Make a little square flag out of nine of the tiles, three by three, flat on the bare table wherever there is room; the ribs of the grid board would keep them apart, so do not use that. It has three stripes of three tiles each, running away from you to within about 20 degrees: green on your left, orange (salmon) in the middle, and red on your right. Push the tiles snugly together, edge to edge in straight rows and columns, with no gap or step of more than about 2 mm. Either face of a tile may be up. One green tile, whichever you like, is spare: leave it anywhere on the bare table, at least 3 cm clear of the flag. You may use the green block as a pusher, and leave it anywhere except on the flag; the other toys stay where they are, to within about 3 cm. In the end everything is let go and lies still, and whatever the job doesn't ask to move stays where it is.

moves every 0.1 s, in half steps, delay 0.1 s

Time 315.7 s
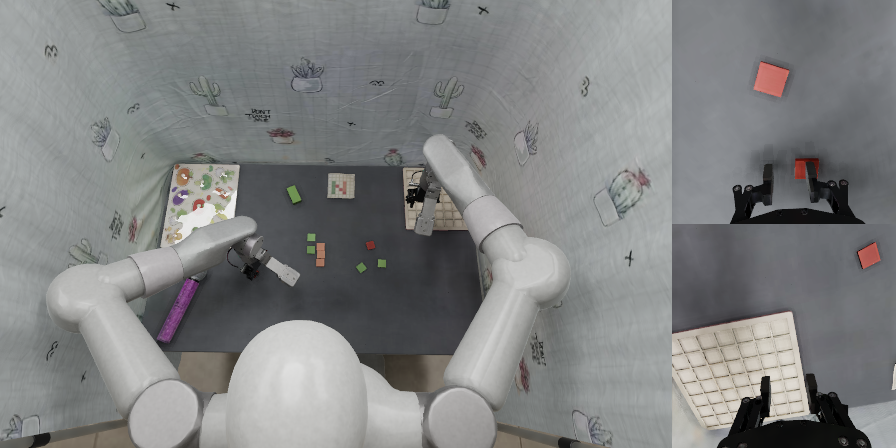C569 R559773368500600500401500515033e580681297 L443802330500600500452500412031e389695290

L488506493
L492506492500506500500
L490506493
L490504493500504500500
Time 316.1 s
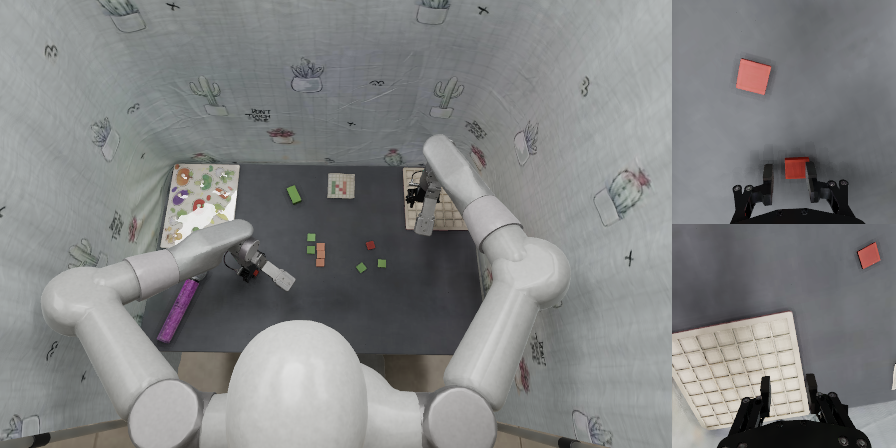C569 R559773368500600500401500515033e580681297 L440802329500600500449500414031e387694289

L490504495
L494504496
L498502498
hold
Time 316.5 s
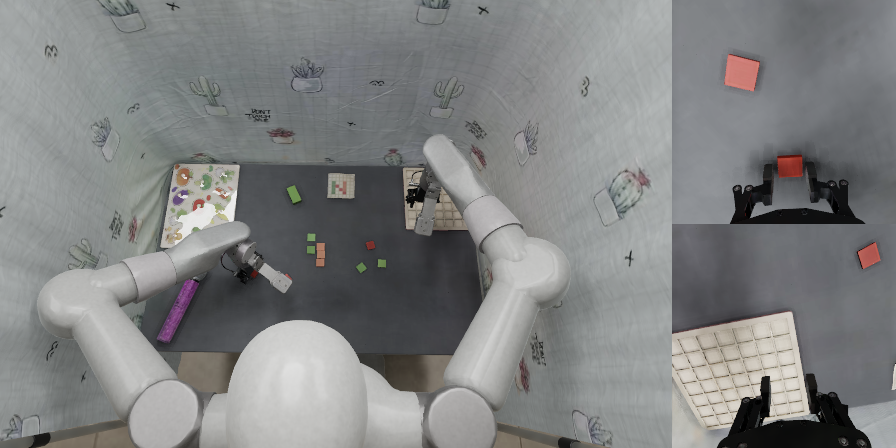C569 R559773368500600500401500515033e580681297 L439803328500600500448500415031e386694288

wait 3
L500506500500500500508
L500510500500500500508
L500514498500498500506
L500514498
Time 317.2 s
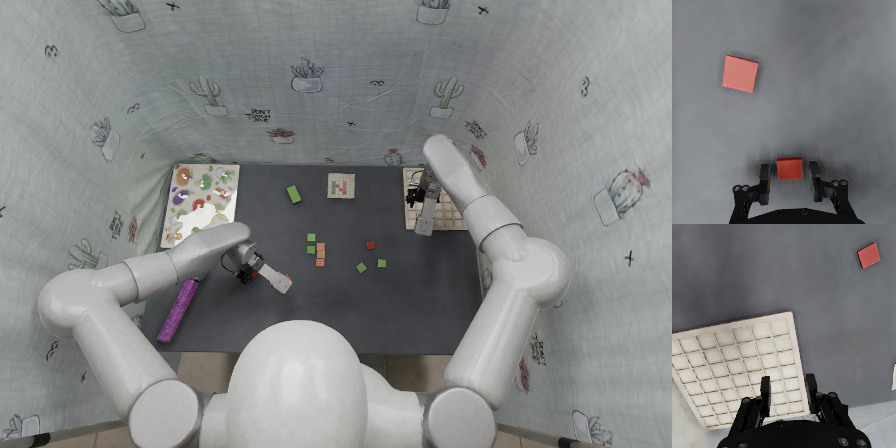C569 R559773368500600500401500515033e580681297 L439804328500600500448500415037e386694288

L500512498
L500506500
hold
hold
